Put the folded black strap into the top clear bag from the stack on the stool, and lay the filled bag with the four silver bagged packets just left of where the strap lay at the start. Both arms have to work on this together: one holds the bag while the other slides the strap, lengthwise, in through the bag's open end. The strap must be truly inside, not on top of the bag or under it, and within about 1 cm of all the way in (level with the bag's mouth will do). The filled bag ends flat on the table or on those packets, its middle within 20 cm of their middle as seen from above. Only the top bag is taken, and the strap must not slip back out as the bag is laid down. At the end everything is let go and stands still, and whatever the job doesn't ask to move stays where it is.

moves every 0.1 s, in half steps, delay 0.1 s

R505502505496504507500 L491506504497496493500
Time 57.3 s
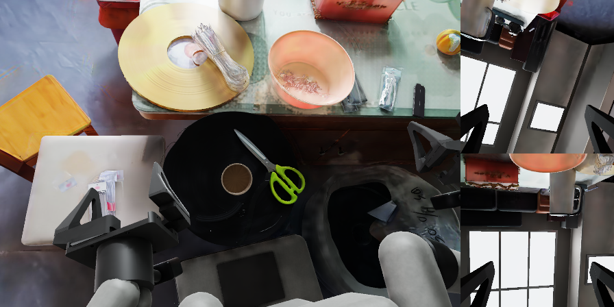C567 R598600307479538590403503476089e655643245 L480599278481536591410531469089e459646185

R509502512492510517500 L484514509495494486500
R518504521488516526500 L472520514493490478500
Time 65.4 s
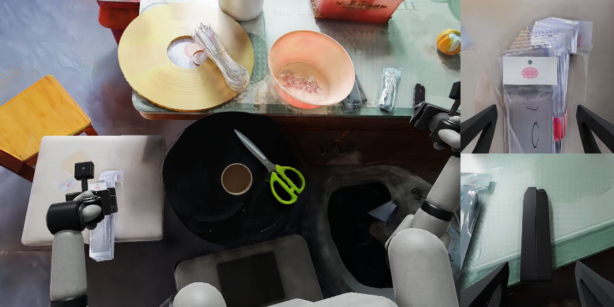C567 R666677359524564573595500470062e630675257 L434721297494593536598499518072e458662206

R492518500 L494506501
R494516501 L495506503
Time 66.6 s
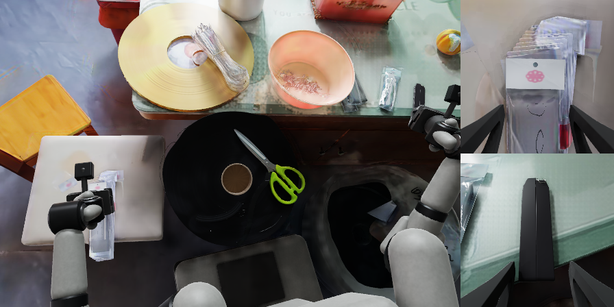C567 R666680359523564573595500470043e628676257 L432723298493593536598501518054e458662207

R498500501500498500480 L500502498500500500483
R498502500500498502488 L500502498500500500485
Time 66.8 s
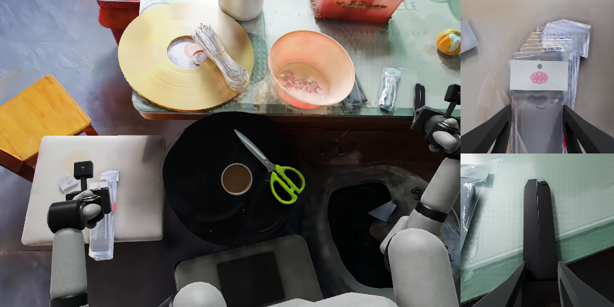C567 R665680359523564573595500470029e628676257 L432723298493593537598501518044e458662207

R500502500500500502488 L500502498500500500489
R500500500500500500488 L500500500500500500489
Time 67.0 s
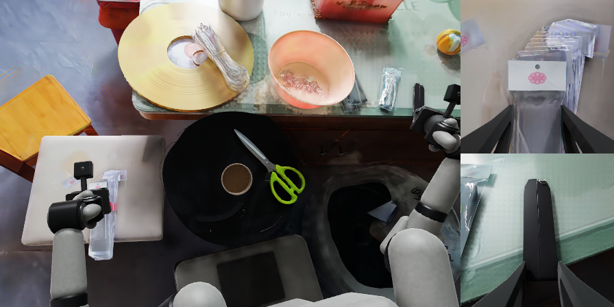C567 R665680359522564574596500471029e628676257 L432723298493593537598501518042e458662207

L500500498500500500489
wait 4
R502474500502500499490 L500478500
R500450502505498497490 L502456500502500499490
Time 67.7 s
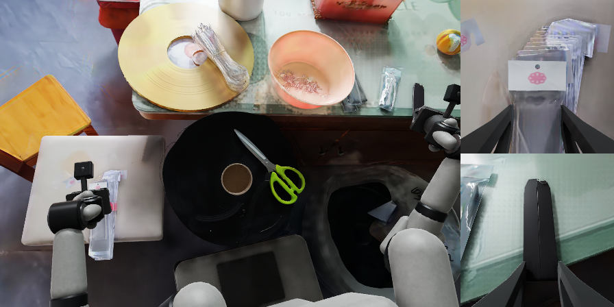C567 R665680359522564573596500471029e628676257 L433723298493593536598501518042e458662207

R495440505515492487490 L504434509512498491490
R489436510527488480490 L505430514518496484490
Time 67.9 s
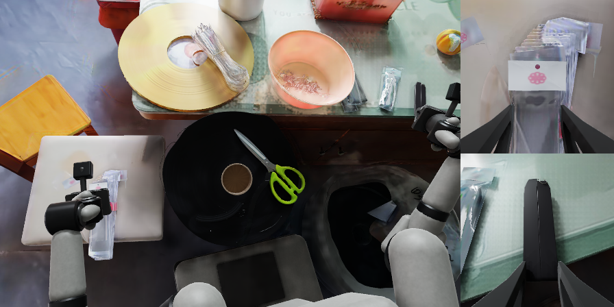C567 R665675359523562575596499472029e629676256 L433719298495592538598498518042e458662206

R484454507527486480490 L509430514524496477490
R485464503525486479490 L517434514525496473490
